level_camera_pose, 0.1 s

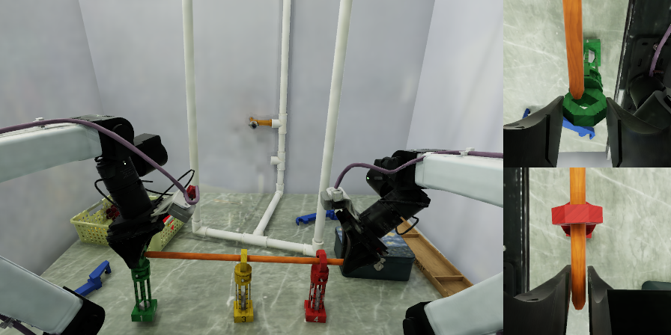R 193 383 464, -69 72 2, 0 -3 100, 12. L -223 353 454, 29 96 -3, 1 -3 -100, 38. Camera 520, 0 35 94, 100 0 0
R548596366431572502500497600012 L444588363529596497501497400038

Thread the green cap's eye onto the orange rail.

R548596365430571501501500600000 L444588364533594498499498400000
